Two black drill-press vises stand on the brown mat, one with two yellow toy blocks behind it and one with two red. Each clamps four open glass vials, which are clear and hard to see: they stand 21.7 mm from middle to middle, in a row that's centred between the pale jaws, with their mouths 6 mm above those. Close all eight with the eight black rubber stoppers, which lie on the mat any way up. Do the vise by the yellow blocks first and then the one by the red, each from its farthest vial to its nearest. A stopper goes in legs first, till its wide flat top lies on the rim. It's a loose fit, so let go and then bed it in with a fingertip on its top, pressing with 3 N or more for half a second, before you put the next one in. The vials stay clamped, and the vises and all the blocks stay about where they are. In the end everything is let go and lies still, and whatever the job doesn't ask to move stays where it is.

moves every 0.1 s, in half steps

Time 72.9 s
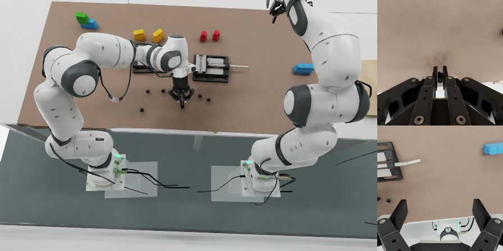C571 R603705438501600492599498485088e599651326 L496785377506581442600491498011e409665358

L497500511498484523490
L495498512498490517490
L494496510499494513490
L494498510500496510490
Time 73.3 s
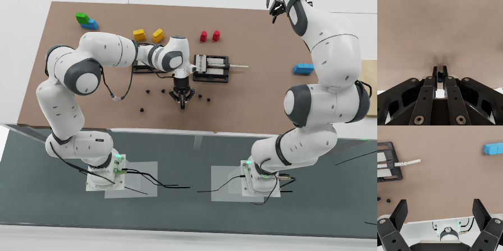C571 R603705438501600492599498485088e599651326 L496787378505581442600496502011e410667360

L494498510500498510490
L496498509500498510490
L496498509500496508490
L499496511500496508490
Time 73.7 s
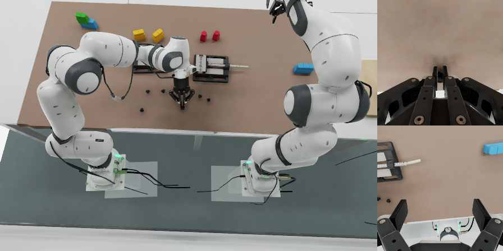C571 R603705438501600492599498485088e599651326 L496788378504581441600496502011e410667361

L497496511500496508490
L497496511500496508490
L497496511500496508490
L497496511502496508490
L498496509502496508490
L497496505
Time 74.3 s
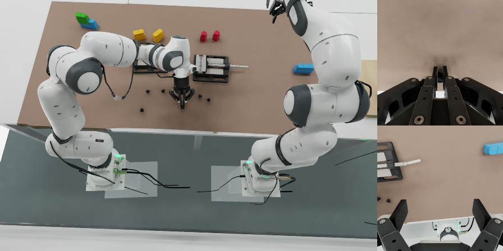C571 R603705438501600492599498485088e599651326 L496788379503581442600499503011e411667361

L499496502
L497496503
L497496503
L497494503500500502524
